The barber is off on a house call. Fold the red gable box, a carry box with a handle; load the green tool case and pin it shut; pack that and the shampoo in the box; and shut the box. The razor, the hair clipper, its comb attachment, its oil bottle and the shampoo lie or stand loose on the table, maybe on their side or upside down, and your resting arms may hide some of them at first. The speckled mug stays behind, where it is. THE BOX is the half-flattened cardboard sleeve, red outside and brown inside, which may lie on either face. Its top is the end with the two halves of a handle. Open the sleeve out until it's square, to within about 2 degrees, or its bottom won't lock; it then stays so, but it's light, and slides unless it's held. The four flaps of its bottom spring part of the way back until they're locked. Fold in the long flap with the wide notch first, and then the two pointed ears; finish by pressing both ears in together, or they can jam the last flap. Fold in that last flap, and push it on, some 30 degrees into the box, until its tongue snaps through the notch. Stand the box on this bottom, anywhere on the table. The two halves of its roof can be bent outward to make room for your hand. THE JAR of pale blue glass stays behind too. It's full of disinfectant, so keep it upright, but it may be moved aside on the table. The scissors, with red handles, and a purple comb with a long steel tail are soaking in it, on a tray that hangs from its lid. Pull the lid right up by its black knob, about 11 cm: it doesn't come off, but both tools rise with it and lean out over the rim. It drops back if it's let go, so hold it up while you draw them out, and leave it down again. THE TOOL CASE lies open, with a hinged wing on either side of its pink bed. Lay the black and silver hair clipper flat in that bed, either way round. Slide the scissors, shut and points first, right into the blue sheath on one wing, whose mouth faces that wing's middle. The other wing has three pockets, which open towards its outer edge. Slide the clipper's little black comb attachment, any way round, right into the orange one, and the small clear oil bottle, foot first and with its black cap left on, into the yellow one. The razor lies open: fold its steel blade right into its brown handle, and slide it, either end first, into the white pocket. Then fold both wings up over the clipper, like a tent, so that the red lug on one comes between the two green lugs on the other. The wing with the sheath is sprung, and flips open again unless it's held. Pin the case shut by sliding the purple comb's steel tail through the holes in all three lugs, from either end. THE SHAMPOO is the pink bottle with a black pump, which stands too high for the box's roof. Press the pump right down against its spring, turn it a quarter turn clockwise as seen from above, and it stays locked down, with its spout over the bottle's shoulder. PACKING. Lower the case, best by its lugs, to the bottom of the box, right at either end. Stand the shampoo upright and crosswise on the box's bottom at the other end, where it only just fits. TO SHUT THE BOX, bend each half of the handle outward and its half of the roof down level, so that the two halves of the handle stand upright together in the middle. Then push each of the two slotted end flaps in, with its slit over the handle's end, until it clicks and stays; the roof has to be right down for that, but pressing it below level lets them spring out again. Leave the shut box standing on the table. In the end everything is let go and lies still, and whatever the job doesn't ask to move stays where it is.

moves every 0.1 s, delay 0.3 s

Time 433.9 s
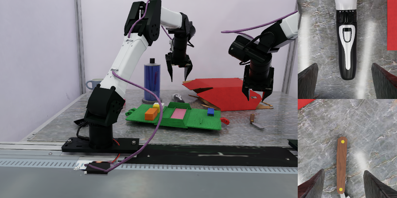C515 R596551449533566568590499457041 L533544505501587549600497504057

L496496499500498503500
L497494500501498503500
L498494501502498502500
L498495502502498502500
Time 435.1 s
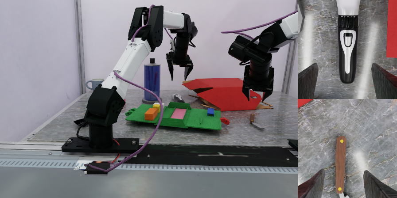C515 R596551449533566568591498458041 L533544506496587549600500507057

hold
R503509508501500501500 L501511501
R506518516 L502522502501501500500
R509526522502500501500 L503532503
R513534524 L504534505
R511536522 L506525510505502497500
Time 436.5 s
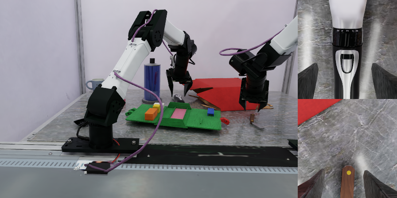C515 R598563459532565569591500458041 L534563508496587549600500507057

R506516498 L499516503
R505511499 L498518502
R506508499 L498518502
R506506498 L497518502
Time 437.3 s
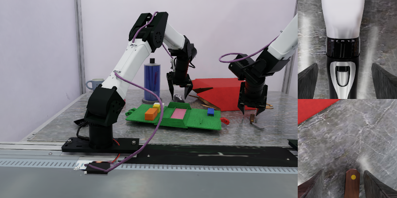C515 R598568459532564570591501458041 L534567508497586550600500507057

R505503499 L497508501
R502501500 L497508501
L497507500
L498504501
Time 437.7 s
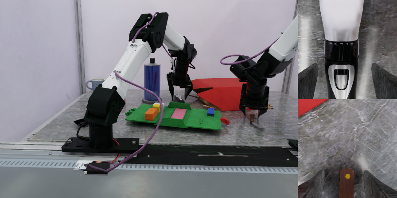C515 R600569459533564569590500457041 L535568509497586551600499507057

R500501498
R500501498
hold
hold
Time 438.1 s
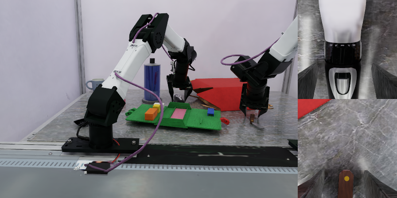C515 R600569459533564570590501457041 L534570509497586550600500506057

hold
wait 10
R500501499499499500460 L500500499500500500460
R500501499499499500460 L500500499500500500460
R499501500499499501474 L500500499500500500460
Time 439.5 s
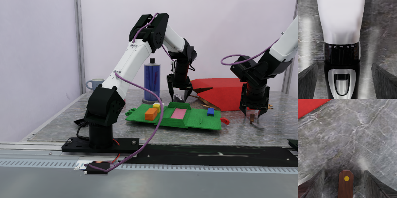C515 R600569459533564570590501457041 L534570509497586551600500506057

R499501500499500501487 L500499499500500500467
R499501500499500501487 L501499499500500500467
R499501500500500501487 L500500499500500500467
L500500499
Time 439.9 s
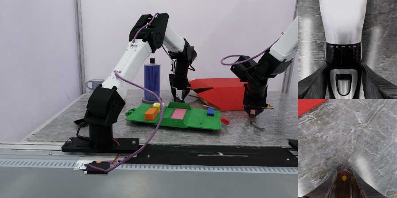C515 R600569459533564569590500457015 L534570509497586551600500506034

L500500500
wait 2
R499478500500500502490 L500478498
R497455501500499503490 L501456496
R492452503502499508490 L503448484500503500490
R486451513508499513490 L506442475501505499490
R484464515509500515490 L510440471503506497490
R485475513507499516490 L512441463505508497490
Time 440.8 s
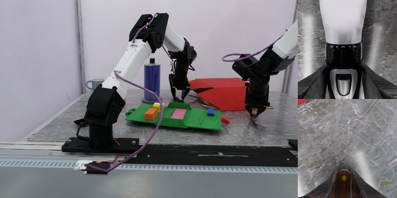C515 R600564456529568567592501460015 L533568507495588547600503506034

R482475515509500518490 L513447460505509496490
R480472517511500519490 L510455458505509497490
R479470518512500520490 L508461461506509496490
R479470519513499521490 L507464463507509495490
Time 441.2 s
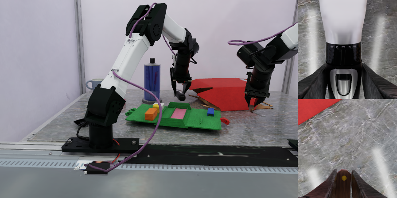C515 R596558457518570569591515462015 L533559495497589546600504500034

R480471519513500521490 L506465465507509495490
R479471518513500522490 L505466466508508494490
R478469519513499522490 L505469467508509494490
R478468520514499522490 L503473465507509494490
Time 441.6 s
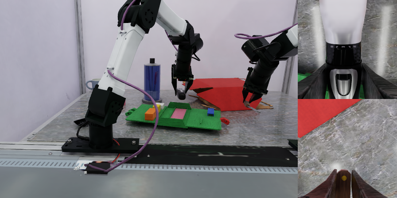C515 R592555458506569572588529464015 L532555481499590544600505493034

R478466521514500522490 L501477465507509494490
R477465521515500522490 L499480466507509494490
R477464521515500523490 L498483466507508494490
R478463521515500523490 L497485468506508494490
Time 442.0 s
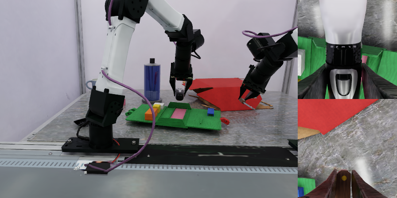C515 R587552459492566574581548467015 L529552466503589545599504484034

R479461521515500523490 L497488469506508494490
R479460521515500523490 L496491469506508494490
R476457521516499526490 L500490481506506494490
R474455521517499529490 L506487494505504494490
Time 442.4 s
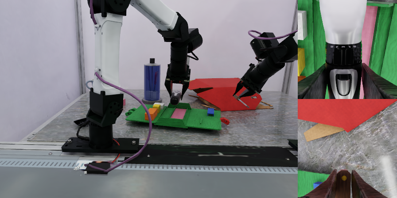C515 R582549460479561577572562470015 L524553452507589545597504477034

R472453522518499531490 L511485507506503494490
R471452522518499532490 L512487509505502495490
R471451522518499533490 L511487508505502495490
R472448522518499534490 L510487507504501496490
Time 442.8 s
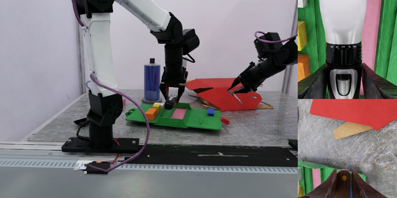C515 R576545462466550580557578475015 L521553446510589545596503473034

R480451520517500526490 L509488507504501496490
R481450518517500525490 L508488506503501496490
R483450516517500524490 L507489505503501497490
R483454515516500523490 L507490504503501497490
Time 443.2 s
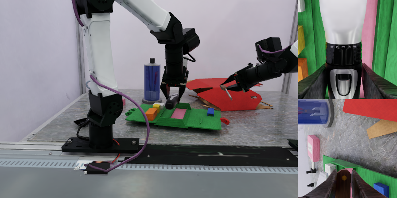C515 R569541465454537581537591480015 L522553446511588546596502472034

R487461512514500518490 L505492504
R489460510514500517490 L503496502
R490459509515501516490
R490462509514501516490
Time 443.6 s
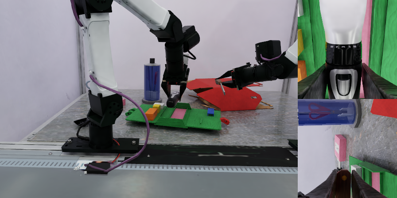C515 R566537468449525583522596484015 L524550447515586548596500471034

R489464508513501515490
R488464507513500515490
R488463505513500515490
R491465505513500512490
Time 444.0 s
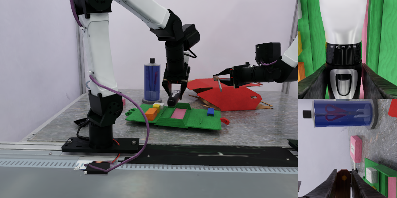C515 R565534470448517584513598488015 L524550448515586549596500471034

R493466504512500510490
R494468503512501508490
R495470503511501507490
R495473503510501506490
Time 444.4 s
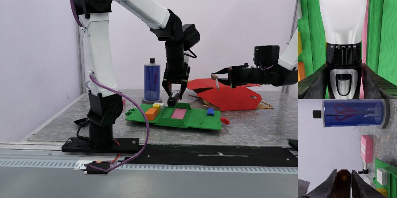C515 R563532471446511583506599490015 L524550448515586549596500471034

R496475504509501505490
R496477503509501505490
R498480504508501504490
R499483504506502503490
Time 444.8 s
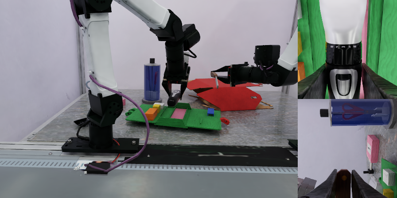C515 R562530470445508583504600493015 L524550448515586549596500471034

R500486505505502502490
R500490504503501501490
R500492503
R500497501
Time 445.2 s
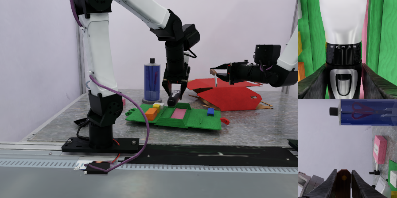C515 R562527471446502584501600498015 L524550448515586549596500471034

hold
hold
hold
L500508500
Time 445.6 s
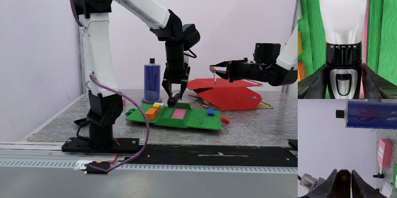C515 R561525471446500584500600500015 L524550448515586549596500471034

L500516500500499500490
L500524500
L498530498
L496530496498498503490
L496529496498498503490
L496526497499498502490
L495526497499498502490
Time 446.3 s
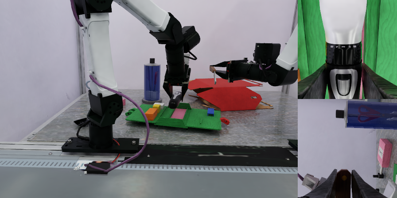C515 R561525471446500584500600500015 L525553448517585550596498471034

L494525497498497503490
L494522497498497503490
L494518497498498503490
L493516496498498502490
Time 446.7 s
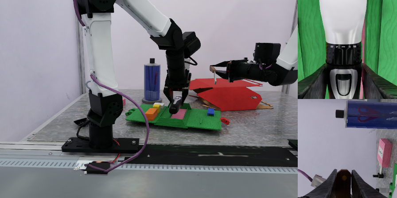C515 R561525471446500584500600500015 L526557448517585550596498470034

L492515496498498503490
L492515495498498503490
L491517495498498503490
L492518495498498503490
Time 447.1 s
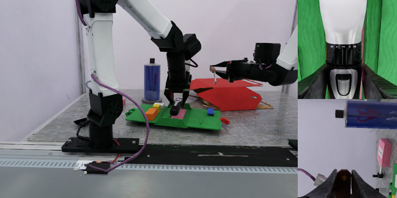C515 R561525471446500584500600500015 L526558449517585551596498471034

L495516497498499502490
L498512500
L499508501
L498506500
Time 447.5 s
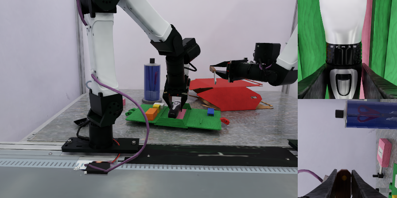C515 R561525471446500584500600500015 L524562447515586549596500472034

L498505499
L497504499
L497505499
L497505498
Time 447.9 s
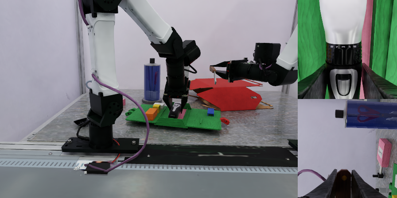C515 R561525471446500584500600500015 L525563448515585550596499472034

L497504499
L497503499
L498501500
hold
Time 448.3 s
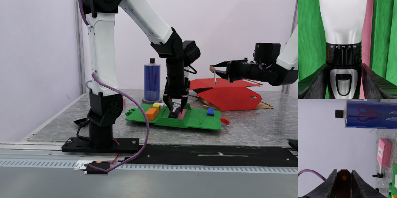C515 R561525471446500584500600500015 L525563447515586549596500472034

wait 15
L501501498
L503500498
L504500498
L504500498
L506501498
L506502498
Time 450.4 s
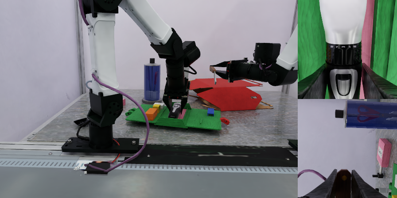C515 R561525471446500584500600500015 L525563447515586549596500472034

L506502498
L506501498
L506501498
L506501498
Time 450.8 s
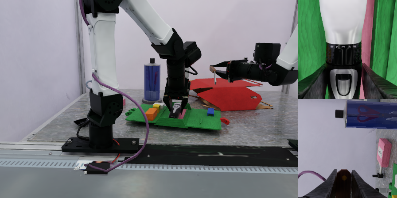C515 R561525471446500584500600500015 L525563447514585550596501473034

L506501498
L506501498
L506501498
L506501498
L506497498
L506492498
L505493498
L505494498
L505494499
L505494499
L505494499
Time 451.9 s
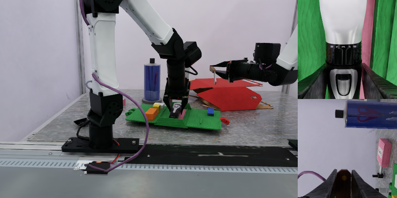C515 R561525471446500584500600500015 L525563447513585550596501473034

L505494499
L505495499
L505497499
L505499500
L505500501
L505502501
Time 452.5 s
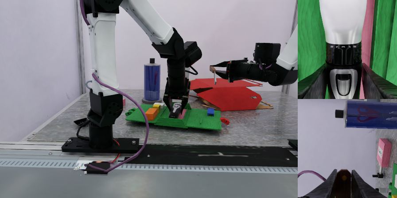C515 R561525471446500584500600500015 L525563447513586549596501473034

L505503501
L505503501
L504503501
L504502502
L504502502
L504502501
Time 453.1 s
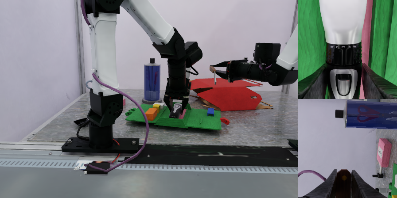C515 R561525471446500584500600500015 L525564447513586549596501473034

L504502501
L504502501
L504502501
L504499502
L504496502
L505497502
L505497502
L504498502
L504498502
L504498502
L504498502
L504498502
L504498502
L504498502
L504498502
L504498501
L504498501
L503498501
L501497502
L500495503
L499496502502499500514
L499496502502499500513
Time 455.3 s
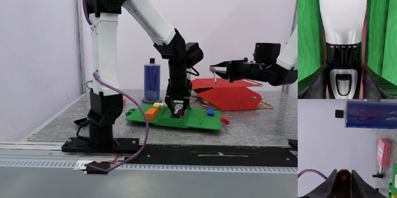C515 R561525471446500584500600500015 L526564446514587548596500472034

L499496502502499500512
L499496502502499500507
L499496502502499500507
L499496502502499500507
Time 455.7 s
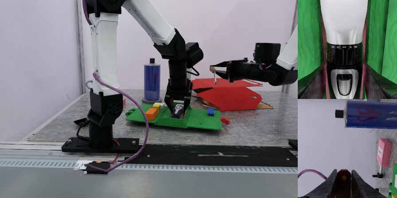C515 R561525471446500584500600500015 L526564446514587548596500472038

L499488502502499500507
L499481502501499500507
L500463500501499497516
L499452495499499495511
L498462487496498490508
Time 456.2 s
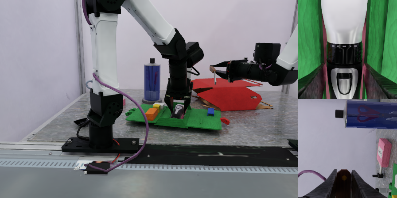C515 R561525471446500584500600500015 L527563447514586549596500472042

L499476482493498485500
L500492478490498482500
L503501477488499480500
L504505478488499479500
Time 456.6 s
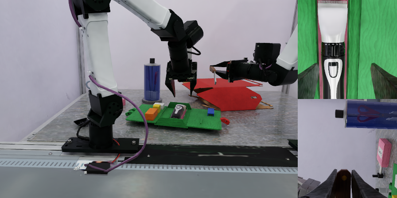C515 R561525471446500584500600500015 L531544449527579556596486474055

L509503480489499476500
L513499482491499474500
L515496484492499473500
L516494485492499473500
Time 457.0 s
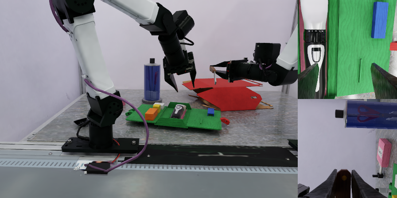C515 R561525471446500584500600500015 L532539444542574552591465478055

L517493486493499473500
L517493486493499472500
L517493486493499472500
L517492487494500472500
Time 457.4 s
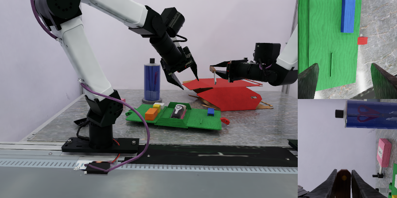C515 R561525471446500584500600500015 L535535441557564552581443482055

L517490487494500472500
L517489487495500472500
L517487487495499471500
L517486487495500471500
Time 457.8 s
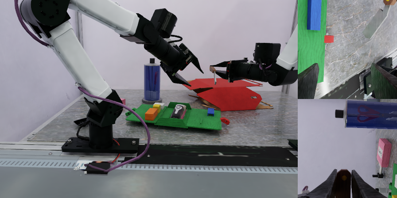C515 R561525471446500584500600500015 L540529437571547552560421489055

L517485487496500471500
L516484488496500471500
L515483488497499471500
L514482489497498471500
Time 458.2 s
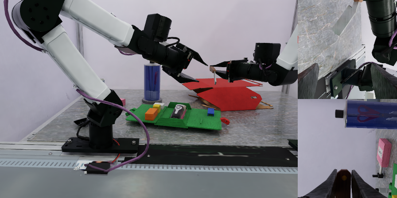C515 R561525471446500584500600500015 L543525435579531553540409493055

L512484491497497471500
L512491501497497479500
L510495509499498487500
L508498514500498493500
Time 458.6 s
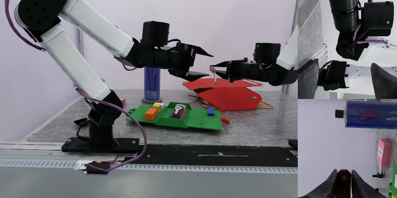C515 R561525471446500584500600500015 L549518430584507554510401498055

L505500509501500496500
L506499509
L506498509
L508500509
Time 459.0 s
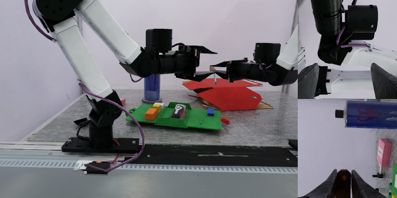C515 R561525471446500584500600500015 L552517432583501555501400501055

L508503508
L508505507
L507505507
L506504505
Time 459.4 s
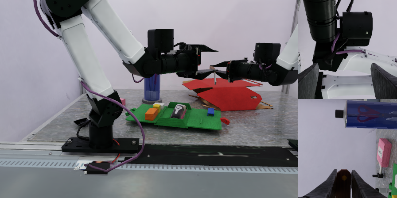C515 R561525471446500584500600500015 L554516434582498557498400500055

L504505502501503502500
L503505500501503502500
L503506500501503502500
L503507500501503502500
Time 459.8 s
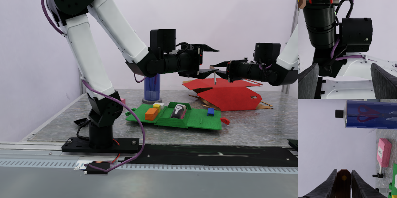C515 R561525471446500584500600500015 L555515436582498557497400500055

L503507500501503502500
L502506499501502502500
L502504499
hold
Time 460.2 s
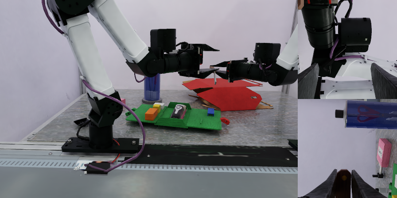C515 R561525471446500584500600500015 L555516437582498557498400500055

hold
hold
hold
hold
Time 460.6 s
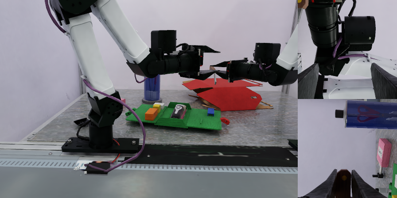C515 R561525471446500584500600500015 L556517436583499555499400499055

L500503506
L500506512
L500507517
L501506518501500499500
